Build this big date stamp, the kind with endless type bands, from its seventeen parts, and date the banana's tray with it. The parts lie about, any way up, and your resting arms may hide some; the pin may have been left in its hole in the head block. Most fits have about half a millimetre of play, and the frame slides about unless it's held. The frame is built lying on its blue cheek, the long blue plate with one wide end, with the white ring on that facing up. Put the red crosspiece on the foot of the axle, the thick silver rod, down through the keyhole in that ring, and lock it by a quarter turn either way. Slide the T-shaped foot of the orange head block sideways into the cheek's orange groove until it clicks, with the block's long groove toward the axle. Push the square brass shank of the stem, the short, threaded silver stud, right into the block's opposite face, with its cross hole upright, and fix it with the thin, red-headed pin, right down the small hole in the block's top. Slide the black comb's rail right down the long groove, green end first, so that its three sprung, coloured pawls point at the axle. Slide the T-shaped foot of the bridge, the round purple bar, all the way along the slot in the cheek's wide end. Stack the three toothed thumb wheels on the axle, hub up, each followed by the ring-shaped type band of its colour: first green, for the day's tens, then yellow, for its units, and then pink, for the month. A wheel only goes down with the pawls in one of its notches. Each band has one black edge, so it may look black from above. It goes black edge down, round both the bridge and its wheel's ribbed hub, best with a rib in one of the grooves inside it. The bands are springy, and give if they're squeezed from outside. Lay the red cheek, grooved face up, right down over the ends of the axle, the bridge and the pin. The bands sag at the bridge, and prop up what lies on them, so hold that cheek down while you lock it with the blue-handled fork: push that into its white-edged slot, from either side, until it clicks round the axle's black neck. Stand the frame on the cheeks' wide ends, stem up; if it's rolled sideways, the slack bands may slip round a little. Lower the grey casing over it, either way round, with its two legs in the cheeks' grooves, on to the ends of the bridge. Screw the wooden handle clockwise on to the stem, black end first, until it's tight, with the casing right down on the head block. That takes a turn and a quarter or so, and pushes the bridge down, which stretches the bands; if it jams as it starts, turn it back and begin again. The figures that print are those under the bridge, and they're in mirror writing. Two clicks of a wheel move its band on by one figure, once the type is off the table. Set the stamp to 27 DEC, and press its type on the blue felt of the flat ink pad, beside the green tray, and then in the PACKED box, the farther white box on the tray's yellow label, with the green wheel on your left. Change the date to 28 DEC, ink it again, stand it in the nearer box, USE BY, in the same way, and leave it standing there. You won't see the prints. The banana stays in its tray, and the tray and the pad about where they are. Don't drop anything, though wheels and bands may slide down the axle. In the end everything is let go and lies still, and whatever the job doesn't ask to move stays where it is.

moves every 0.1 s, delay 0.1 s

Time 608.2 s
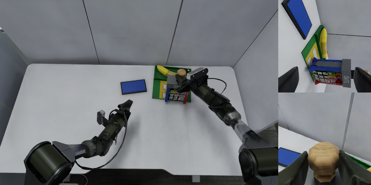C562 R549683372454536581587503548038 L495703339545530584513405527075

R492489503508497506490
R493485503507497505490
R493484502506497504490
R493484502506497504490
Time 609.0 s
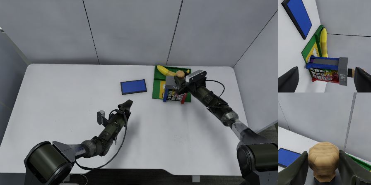C562 R548685372452533582587503549038 L495703339545530584513405527075

R496486501504498503490
R496486501504499502490
R498488501503499502490
R499490501
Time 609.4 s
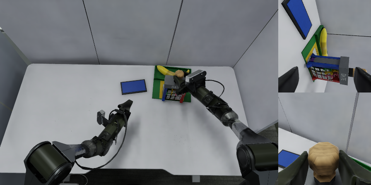C562 R547685372451531581586504551038 L495703339545530584513405527075

R500492501
R499494501
R500496500
R500497500
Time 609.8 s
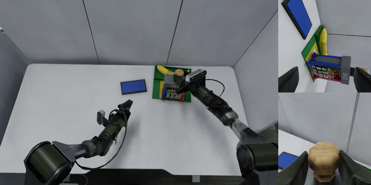C562 R547683373450529582586504551038 L495703339545530584513405527075

R500498500
hold
hold
hold
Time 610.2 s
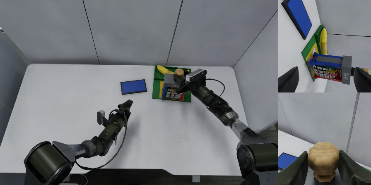C562 R547682373450529582586503551038 L495703339545530584513405527075

hold
R500501500
R499503500
R499506500
R499509501
R499511501
R500514501
R500516500
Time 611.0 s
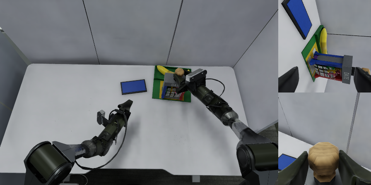C562 R547682373450527582586503551038 L495703339545530584513405527075

R500517499497500500490
R502524497494500498490
R503530496492501497490
R504535495491501496490
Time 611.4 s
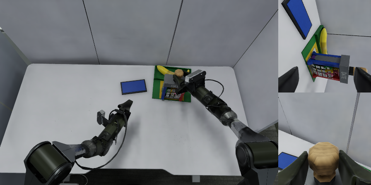C562 R547685373450529582586503552038 L495703339545530584513405527075

R505537495490502495490
R506539495490502495490
R507542494489502494490
R508545494488502494490
R508547493487502494490
R508549493487502493490
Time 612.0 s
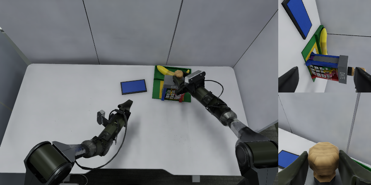C562 R547686373450529581586503552038 L495703339545530584513405527075

R508552492486503493490
R509554492485503493490
R509555492485503493490
R510555492485503493490
R509555492485503493490
R509555492485503493490
R509555492485503493490
R509555492485503493490
R509555492485503493490
R509552492486503493490
R509549493487503493490
R508549493487503493490
R508548492487503494490
R509548493487503494490
R508542494489503494490
R507537494490502495490
R505525496493502496490
R503514497495501497490
R502508499497501498490
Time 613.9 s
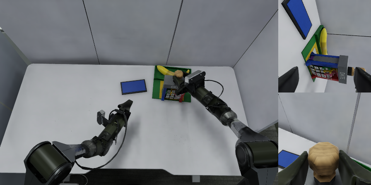C562 R547686373450530581585503552038 L495703339545530584513405527075

R502501500498501499490
R502501500
R502501500
R502502500
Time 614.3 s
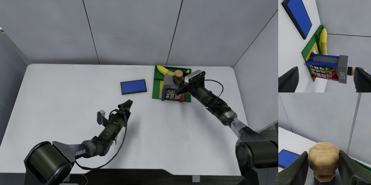C562 R546686373449530581585503552038 L495703339545530584513405527075

R502502499
R502502499499501499530
R502502499499501499530
R502502499499501499526
